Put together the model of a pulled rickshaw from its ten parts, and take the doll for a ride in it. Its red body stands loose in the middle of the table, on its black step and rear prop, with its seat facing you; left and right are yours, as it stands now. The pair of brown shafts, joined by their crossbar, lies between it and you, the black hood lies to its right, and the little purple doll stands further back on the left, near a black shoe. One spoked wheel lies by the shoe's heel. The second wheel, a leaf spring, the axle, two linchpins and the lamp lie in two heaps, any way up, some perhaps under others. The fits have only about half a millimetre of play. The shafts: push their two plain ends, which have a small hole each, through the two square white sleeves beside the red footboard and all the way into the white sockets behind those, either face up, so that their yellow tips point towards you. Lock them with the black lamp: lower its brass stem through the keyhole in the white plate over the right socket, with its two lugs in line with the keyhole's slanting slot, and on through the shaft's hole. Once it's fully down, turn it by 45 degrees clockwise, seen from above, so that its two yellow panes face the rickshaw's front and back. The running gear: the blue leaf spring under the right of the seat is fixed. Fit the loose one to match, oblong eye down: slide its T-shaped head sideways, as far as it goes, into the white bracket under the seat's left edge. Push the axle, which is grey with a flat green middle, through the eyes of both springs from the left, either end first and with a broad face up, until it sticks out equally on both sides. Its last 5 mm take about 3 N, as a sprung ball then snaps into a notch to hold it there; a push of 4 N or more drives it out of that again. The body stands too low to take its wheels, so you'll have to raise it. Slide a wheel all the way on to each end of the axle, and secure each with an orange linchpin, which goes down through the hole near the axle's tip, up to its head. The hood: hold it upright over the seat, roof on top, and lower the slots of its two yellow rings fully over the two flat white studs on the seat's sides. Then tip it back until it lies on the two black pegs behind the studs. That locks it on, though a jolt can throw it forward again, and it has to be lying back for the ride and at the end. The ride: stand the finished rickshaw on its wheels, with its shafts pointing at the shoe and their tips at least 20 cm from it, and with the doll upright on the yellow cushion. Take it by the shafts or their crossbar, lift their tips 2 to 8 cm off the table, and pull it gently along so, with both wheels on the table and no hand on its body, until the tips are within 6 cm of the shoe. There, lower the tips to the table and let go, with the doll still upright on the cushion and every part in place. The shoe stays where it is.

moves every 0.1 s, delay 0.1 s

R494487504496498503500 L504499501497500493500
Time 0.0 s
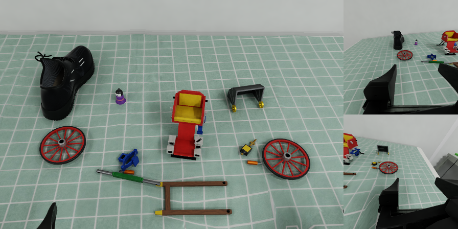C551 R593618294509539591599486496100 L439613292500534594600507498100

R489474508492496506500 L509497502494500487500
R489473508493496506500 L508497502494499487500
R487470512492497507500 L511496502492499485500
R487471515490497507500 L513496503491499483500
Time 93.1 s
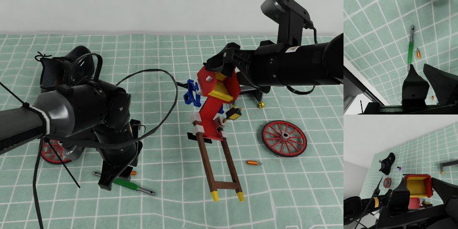C551 R527588349444559558579558519072 L479630316504600502531497595026

L496502499499501503500
L497501499
L497501499
L497501499
L497501499
L497501499
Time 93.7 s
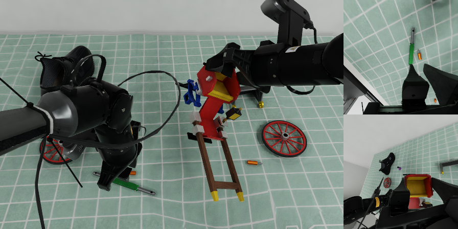C551 R527588349444559558579558519072 L478631316502600501532498595026

L498501499
hold
hold
hold
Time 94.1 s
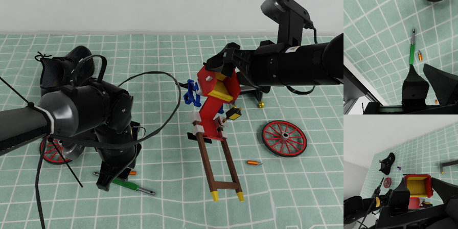C551 R527588349444559558579558519072 L478631316501600501533499594026

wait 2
L501510499
L501518498500501501500
L501519498
L501519499
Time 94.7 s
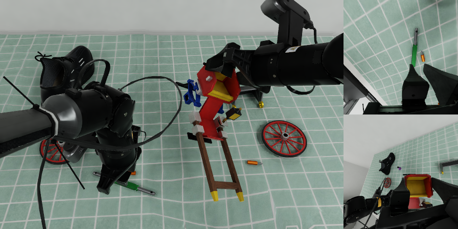C551 R527588349444559558579558519072 L477634315500600499533501594026

L501517500
L501516500
L501513500
L501511500
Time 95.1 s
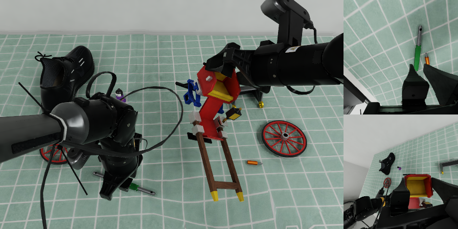C551 R526588349444559558579558519072 L478639314499600499533501594026

L500511500
L500511501
L500511501
L500508501
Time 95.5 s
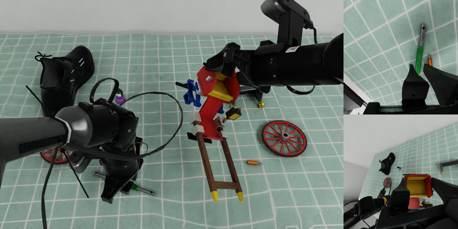C551 R526588349444559558579558519072 L478642314499600499534501594026

L500505501
L500503500
L500502500
L500502500
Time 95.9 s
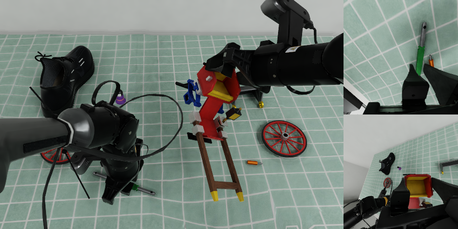C551 R526588349444559558579558519072 L478644314499600499534501594026

L500502501
hold
hold
hold
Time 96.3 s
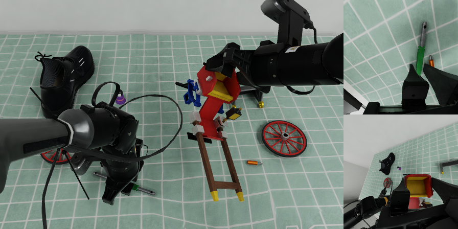C551 R526588349444559558579558519072 L478644315500600500534500594026

L499501500499500500474
L500500500499500500474
L500500500500500500489
L500500500500500500490
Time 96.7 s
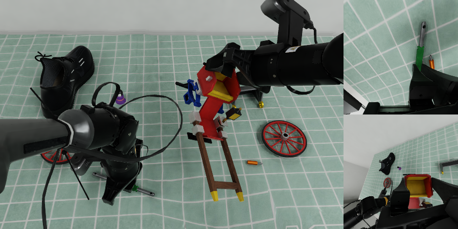C551 R526588349444559558579558519072 L478644315500600500534500594011

L500500501500500500490
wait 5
L499488500500499499490
L497476500500498499490
L488476499500492499490
L480480498500487498490
L475488496499484498490
L474494492498483498490
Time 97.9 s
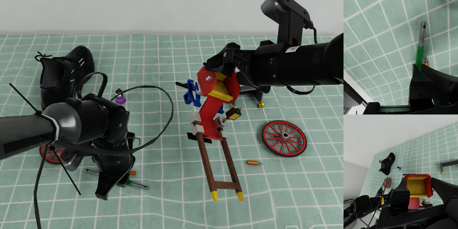C551 R526588349444559558579558519072 L475640315500600500529500596011

L482495492498487498490
L488500493499490498490
L493503495500493499490
L495505496500494499490
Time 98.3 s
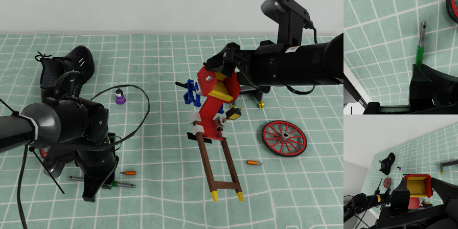C551 R526588349444559558579558519072 L467640314501600497513503599011

L496505498501495498490
L498503498501496498490
L499505498500497499490
L500506498
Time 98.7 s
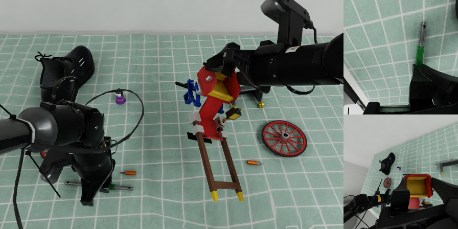C551 R526588349443559558579558519072 L465642313501600498509502600011

L501507498
L501507498
L501505498
L501502498
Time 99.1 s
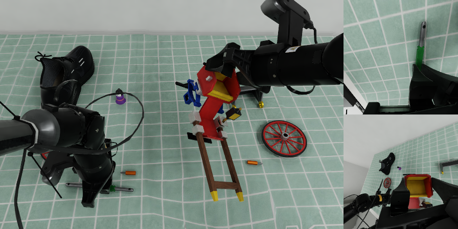C551 R526588349443559558579558519072 L465644313501600498509502600011

L501501498
L500501498
L500501498
L501501498
L501501497
L501501498
L500501498
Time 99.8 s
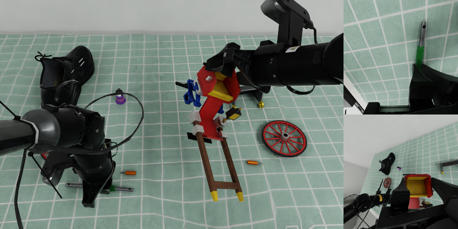C551 R526588349443559558579558519072 L465644313501600498509502600011

L500501498
L500501498
L500501498
L500501498
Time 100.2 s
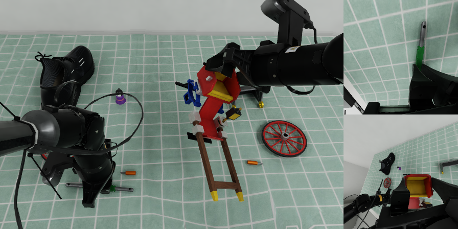C551 R526588349443559558579558519072 L465644313501600498508501600011

L500500499500500500514
L499500501
L499500501500500500511
hold
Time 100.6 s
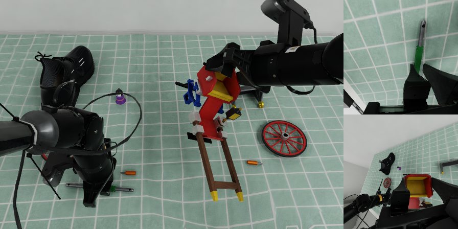C551 R526588349443559558579558519072 L465644314503600500507500600023

hold
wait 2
L496486498498502501500
L494472498497502500500
L481475494493502494500
